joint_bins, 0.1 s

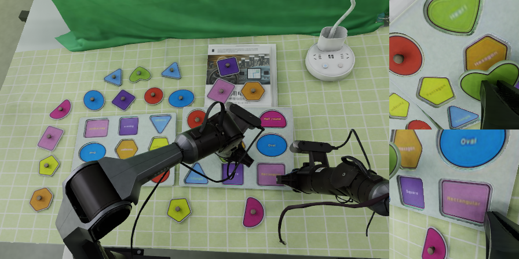R joints 24 87 -27 55 19 -29, 227 -137 24, 25 40 -88, 10 -92 -39, 1. L joints -50 111 -79 13 57 -20, 288 22 67, 19 1 -98, -57 -81 -12, 12. Camera 1 -5 837, 41 13 -90, 6 -99 -12

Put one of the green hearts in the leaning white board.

128 128 128 128 128 128 5 133 138 111 130 127 121 19
